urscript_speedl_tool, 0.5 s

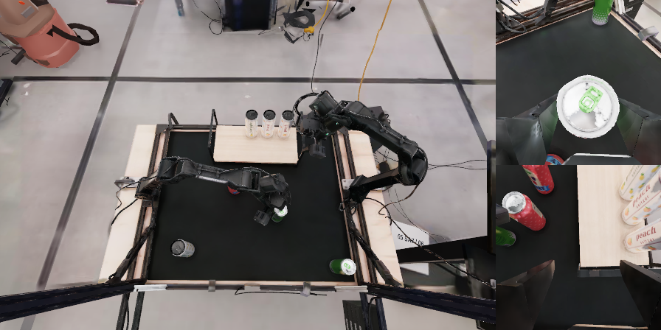R 222 804 450, -45 89 3, 7 0 100, 71. L 129 916 199, 60 71 -36, -51 0 -86, 53. Camera 1032, 0 92 40, 100 0 0

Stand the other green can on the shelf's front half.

speedl(in_tool([-0.044, -0.221, 0.003, 0.51, -0.12, -1.11]), a=5) # right
rq_move(25) # right
speedl(in_tool([0.067, 0.001, -0.068, 0.00, 0.00, 0.00]), a=5) # left
rq_move(132) # left
